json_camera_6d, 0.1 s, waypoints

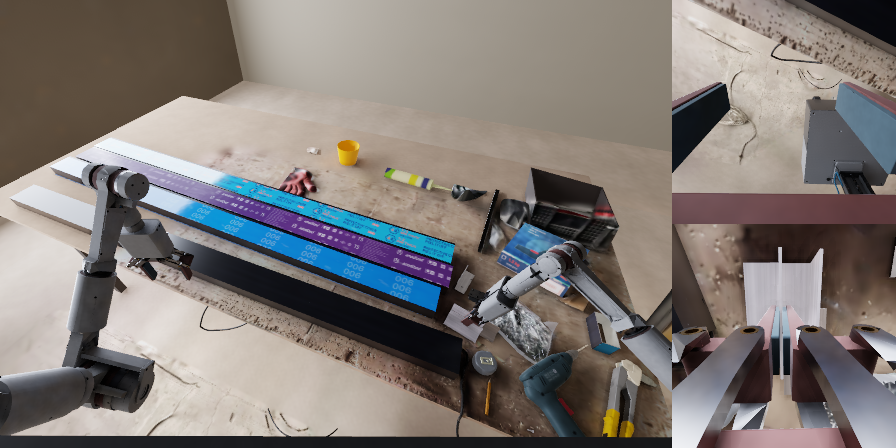R 368 270 815, -16 60 78, 62 -56 55, 2. L -409 133 728, -2 68 74, 100 0 2, 78. Base. Camera 803, 0 -71 -71
{"right": {"position": [0.368, 0.270, 0.815], "rotation": [-0.772, -0.570, 0.283, 0.616, -0.559, 0.555], "gripper": 0.002}, "left": {"position": [-0.409, 0.133, 0.728], "rotation": [-0.012, -0.735, 0.677, 1.000, 0.002, 0.020], "gripper": 0.078}, "base": [0.000, 0.000, 0.000]}

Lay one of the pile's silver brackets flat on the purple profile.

{"right": {"position": [0.370, 0.269, 0.813], "rotation": [-0.770, -0.576, 0.275, 0.616, -0.557, 0.557], "gripper": 0.000}, "left": {"position": [-0.409, 0.132, 0.728], "rotation": [-0.012, -0.736, 0.677, 1.000, 0.002, 0.021], "gripper": 0.078}, "base": [0.000, 0.000, 0.000]}
